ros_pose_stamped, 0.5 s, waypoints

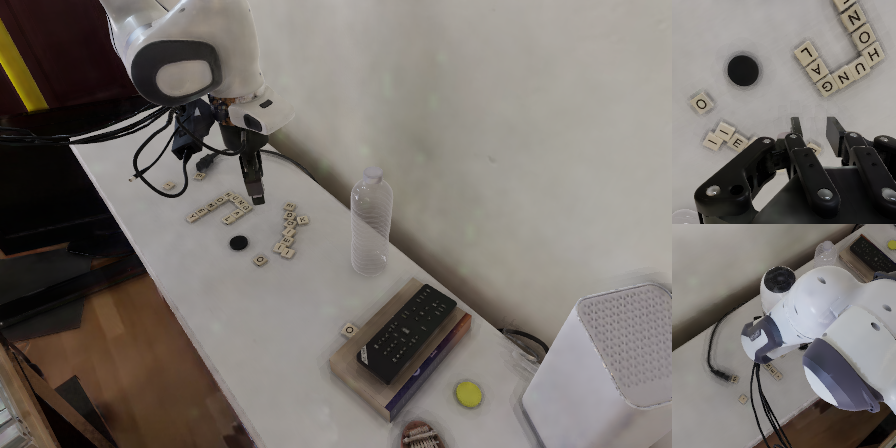R 513 -56 57, 2 0 -100, 58 81 1, 30. Camera 177 -588 575, 51 50 -70, 69 -73 -3
pose: {position: {x: 0.5126, y: -0.0565, z: 0.0568}, orientation: {x: 0.307, y: 0.952, z: 0.004, w: 0.007}}
gripper: {position: 0.0296}

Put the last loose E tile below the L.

pose: {position: {x: 0.5534, y: -0.0700, z: 0.0448}, orientation: {x: 0.535, y: 0.845, z: 0.000, w: -0.004}}
gripper: {position: 0.0294}
